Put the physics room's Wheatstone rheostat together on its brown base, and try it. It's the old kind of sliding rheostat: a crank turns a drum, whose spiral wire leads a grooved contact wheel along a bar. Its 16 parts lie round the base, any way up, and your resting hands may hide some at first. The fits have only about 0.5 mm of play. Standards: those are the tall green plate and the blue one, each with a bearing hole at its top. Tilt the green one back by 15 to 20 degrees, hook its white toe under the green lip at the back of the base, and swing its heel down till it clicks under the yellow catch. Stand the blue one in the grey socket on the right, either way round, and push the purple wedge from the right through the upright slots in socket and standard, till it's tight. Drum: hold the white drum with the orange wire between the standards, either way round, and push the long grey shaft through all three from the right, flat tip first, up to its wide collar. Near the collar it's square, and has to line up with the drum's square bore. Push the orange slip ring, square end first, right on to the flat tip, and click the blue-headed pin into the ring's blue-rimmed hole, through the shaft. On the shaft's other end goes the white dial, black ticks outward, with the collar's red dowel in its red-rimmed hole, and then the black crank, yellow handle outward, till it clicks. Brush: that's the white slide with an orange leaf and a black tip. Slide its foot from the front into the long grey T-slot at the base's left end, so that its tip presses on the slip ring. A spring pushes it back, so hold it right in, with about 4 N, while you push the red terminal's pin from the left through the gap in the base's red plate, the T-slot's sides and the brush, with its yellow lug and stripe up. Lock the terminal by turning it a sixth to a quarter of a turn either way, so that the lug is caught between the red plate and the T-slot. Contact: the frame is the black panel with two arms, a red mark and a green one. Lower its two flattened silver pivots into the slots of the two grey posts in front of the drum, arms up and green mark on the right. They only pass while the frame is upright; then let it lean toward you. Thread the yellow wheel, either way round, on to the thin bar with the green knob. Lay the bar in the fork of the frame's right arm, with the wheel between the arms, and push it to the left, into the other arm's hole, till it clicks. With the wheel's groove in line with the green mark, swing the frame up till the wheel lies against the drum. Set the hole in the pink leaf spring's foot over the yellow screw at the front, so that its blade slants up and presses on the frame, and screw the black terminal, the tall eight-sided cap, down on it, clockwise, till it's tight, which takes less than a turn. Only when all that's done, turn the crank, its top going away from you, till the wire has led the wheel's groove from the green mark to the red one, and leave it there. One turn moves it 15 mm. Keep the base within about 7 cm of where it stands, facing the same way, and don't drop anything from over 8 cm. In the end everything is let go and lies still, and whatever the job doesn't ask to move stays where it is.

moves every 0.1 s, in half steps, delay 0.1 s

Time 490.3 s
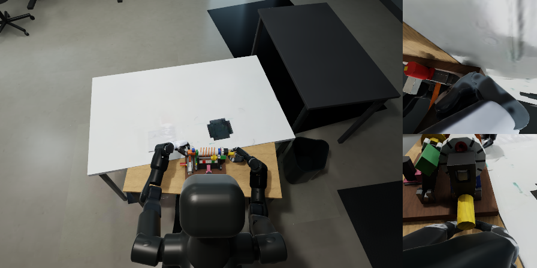C558 R541814403414552498501506600000e568795316 L484814408574556463527526593000e441781336

L493542485492496506500e504502498
R496500499 L491542486492496506500
R493500499 L491542486492496506500
R490500499 L493542485492496506500
R490502499 L493542485492496506500
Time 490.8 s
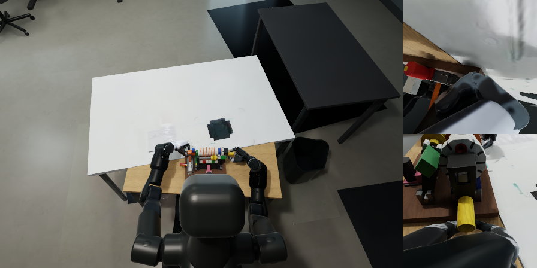C558 R540814403415552498501506600000e568795316 L484814408574556463526526593000e441781336

R489502500 L491542486492496506500
R489502497 L491542486492498506500
R489500497 L493542485492498506500
R490500499e479500502 L493542485492496506500
R490502499e476500502 L493542485492496506500
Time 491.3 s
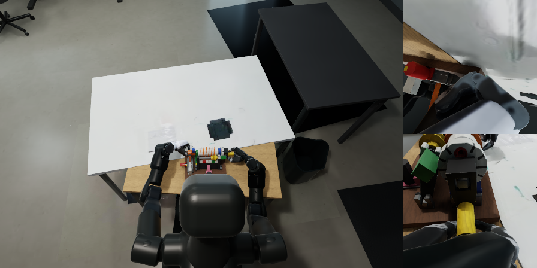C558 R538814403415553498501506600000e566796316 L484814408574556463526526593000e441781336

R483498498 L491542486492496506500
R484496499 L491542486492498506500
R490496499 L493542485492498506500
R500500500500500500500 L493542485492496506500
L491542486492496506500
